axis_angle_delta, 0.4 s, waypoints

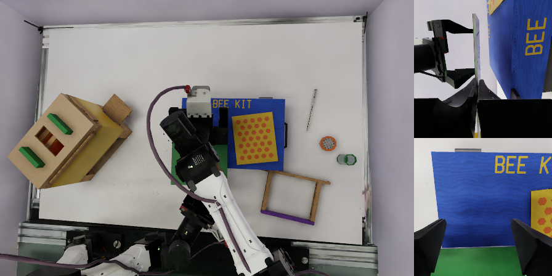R 397 -76 146, 56 5 -83, 2 -100 -5, 90. L 232 -77 145, 88 -46 -13, -12 6 -99, 3. Camera 327 -194 896, 5 13 -99, 4 -99 -13

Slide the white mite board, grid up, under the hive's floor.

right position: 0.7 -5.1 3.0; rotation: -0.11 -0.10 0.99 0.3; gripper: 9.0
left position: -0.4 3.6 3.4; rotation: -0.69 0.73 -0.06 15.3; gripper: 0.0
